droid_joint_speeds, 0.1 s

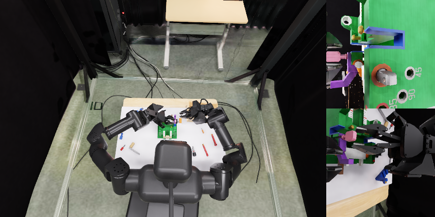R joints -28 -34 28 -93 -15 21 73, 480 -88 151, 1 87 -49, 100 1 3, 17. L joints -54 45 -72 -104 -133 -23 38, 431 -24 142, -1 -86 -51, 100 -1 1, 26. Camera -88 36 1337, 46 1 -89, 3 -100 1

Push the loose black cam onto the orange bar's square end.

[0.00, 0.00, 0.00, 0.00, 0.00, 0.00, 0.00, 0.85, -0.04, 0.16, 0.04, -0.08, 0.05, 0.00, 0.08, 0.76]
